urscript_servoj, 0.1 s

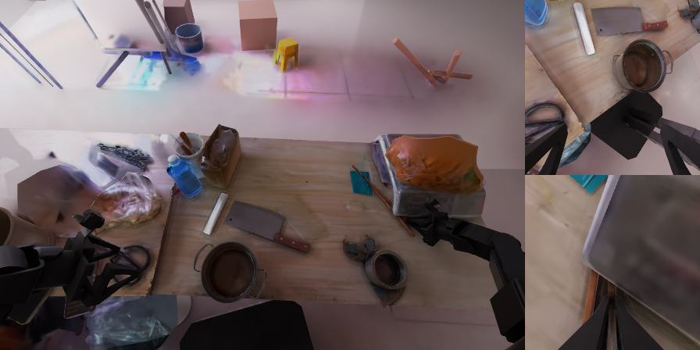R joints -50 88 78 -49 -73 57 11, 438 -672 14, 58 23 -78, 35 -94 -1, 6. L joints 99 -56 -75 117 120 19 -75, 475 147 261, 6 -53 -84, -71 -62 34, 92. Torso joints 140. Base. Camera 354 -120 745, 46 -12 -88, -24 -97 1
servoj([-0.8704, 1.5369, 1.3573, -0.8554, -1.2686, 0.9870, 0.1839]) # right
rq_move(239) # right
servoj([1.7205, -0.9739, -1.3172, 2.0336, 2.0971, 0.3364, -1.3169]) # left
rq_move(21) # left
set_torso([0.140])
set_base([0.000, 0.000, 0.0000])

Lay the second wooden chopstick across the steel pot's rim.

servoj([-0.8400, 1.5749, 1.3871, -0.8638, -1.2460, 1.0074, 0.0884]) # right
rq_move(255) # right
rq_move(22) # left
set_base([0.000, 0.000, 0.0048])
